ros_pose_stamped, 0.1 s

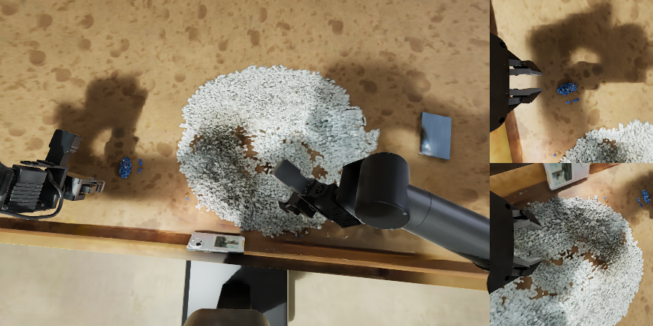R 303 -157 83, 17 26 -95, 83 -56 0, 63. L 311 399 84, 14 -3 -99, -26 -97 0, 29. Camera 252 -27 762, 19 0 -98, 3 -100 1
right_pose: {position: {x: 0.3026, y: -0.1570, z: 0.0832}, orientation: {x: -0.872, y: -0.462, z: -0.141, w: 0.077}}
right_gripper: {position: 0.0633}
left_pose: {position: {x: 0.3110, y: 0.3994, z: 0.0838}, orientation: {x: 0.989, y: -0.129, z: 0.070, w: 0.007}}
left_gripper: {position: 0.0288}

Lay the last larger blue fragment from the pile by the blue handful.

right_pose: {position: {x: 0.3014, y: -0.1750, z: 0.0823}, orientation: {x: -0.874, y: -0.460, z: -0.139, w: 0.075}}
right_gripper: {position: 0.0639}
left_pose: {position: {x: 0.3111, y: 0.3994, z: 0.0839}, orientation: {x: 0.989, y: -0.129, z: 0.070, w: 0.006}}
left_gripper: {position: 0.0297}
